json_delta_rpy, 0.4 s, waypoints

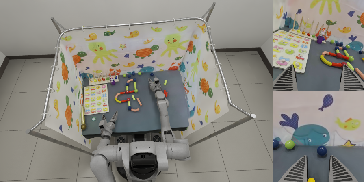R 725 -151 49, 89 9 -44, 10 -99 0, 54. L 354 246 95, 92 -3 -38, 10 -94 33, 119. Camera -89 28 1296, 48 -1 -88, -3 -100 -1

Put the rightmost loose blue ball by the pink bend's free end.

{"right": {"position": {"x": 19.3, "y": -8.9, "z": 8.1}, "rotation": {"roll": 0.0, "pitch": -0.5, "yaw": -0.5}, "grip": 0.46}}
